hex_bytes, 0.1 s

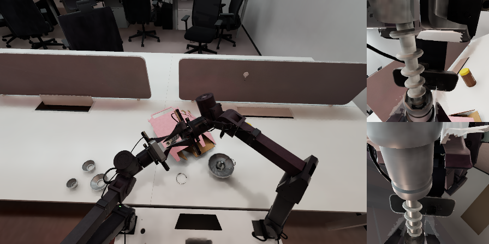R -43 455 286, -86 17 -47, 48 58 -66, 17. L -36 524 348, 80 -16 58, 56 55 -62, 26. Camera 817, 1 77 64, 100 -2 0

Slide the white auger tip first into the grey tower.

85B80A7E07F37DB7F3F5C7EE8038008047EE7F7D40
